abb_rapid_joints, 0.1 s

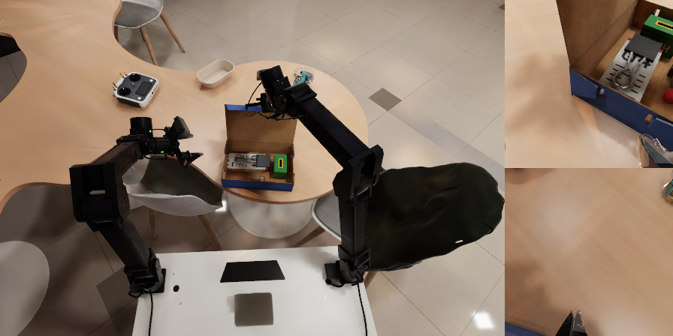R joints 29 117 117 -46 16 15, 509 -78 233, 70 9 -71, 13 -99 0, 0. L joints 2 101 67 -19 54 50, 421 184 126, 37 -79 -50, -90 -43 1, 87. Camera -145 12 875, 53 -3 -85, -5 -100 1
T_ROB_R: MoveAbsJ [28.7,116.6,117.1,-45.8,16.0,15.2], vmax, fine, tool0;
T_ROB_R: g_MoveTo 0.0;
T_ROB_L: MoveAbsJ [1.5,101.5,66.8,-18.7,54.0,49.6], vmax, fine, tool0;
T_ROB_L: g_MoveTo 87.5;

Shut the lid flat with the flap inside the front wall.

T_ROB_R: MoveAbsJ [31.9,109.8,109.3,-47.4,17.7,17.9], vmax, fine, tool0;
T_ROB_L: g_MoveTo 87.7;
